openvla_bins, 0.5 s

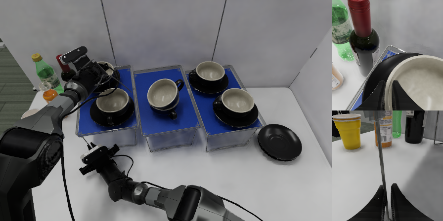R -273 134 776, -64 -48 60, 76 -52 40, 6. L -288 -126 771, -42 -12 90, 80 -53 29, 8. Camera 732, 0 -61 -79

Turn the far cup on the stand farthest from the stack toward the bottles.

128 128 128 128 128 128 0 122 115 137 128 174 189 0
